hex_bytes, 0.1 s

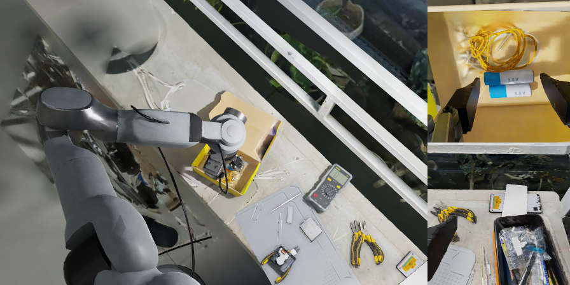R 436 946 -56, 61 56 56, 68 0 -73, 100. L 39 1128 372, 6 99 10, -87 0 49, 60. Camera 1146, 0 93 36, 100 0 0

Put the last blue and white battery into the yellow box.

8008008008008008000008008008007FA7FF8005E3
